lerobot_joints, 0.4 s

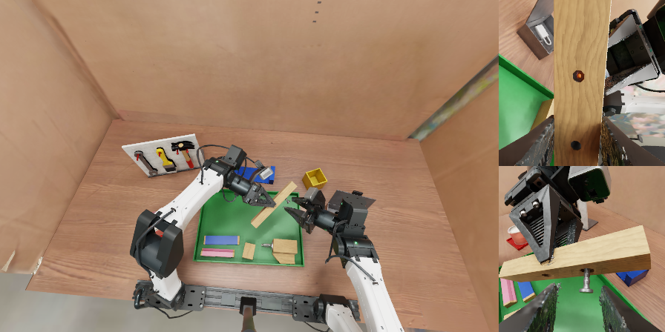R joints 0 64 41 -12 -54 -26, 294 -114 226, 48 81 -34, 85 -53 -8, 35. L joints -24 108 89 -55 68 16, 298 -46 216, -28 -89 -35, -58 -13 80, 39. Camera 62 10 881, 48 3 -87, 8 -100 1
{"right_j1.pos": -0.5, "right_j2.pos": 64.4, "right_j3.pos": 40.9, "right_j4.pos": -12.4, "right_j5.pos": -54.5, "right_j6.pos": -25.7, "right_grip.pos": 36, "left_j1.pos": -23.6, "left_j2.pos": 108.2, "left_j3.pos": 88.8, "left_j4.pos": -55.2, "left_j5.pos": 68.0, "left_j6.pos": 16.0, "left_grip.pos": 40}

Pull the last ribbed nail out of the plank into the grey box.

{"right_j1.pos": 1.1, "right_j2.pos": 66.5, "right_j3.pos": 40.8, "right_j4.pos": -10.4, "right_j5.pos": -52.1, "right_j6.pos": -23.3, "right_grip.pos": 37, "left_j1.pos": -23.6, "left_j2.pos": 108.2, "left_j3.pos": 88.8, "left_j4.pos": -55.2, "left_j5.pos": 68.0, "left_j6.pos": 16.0, "left_grip.pos": 0}
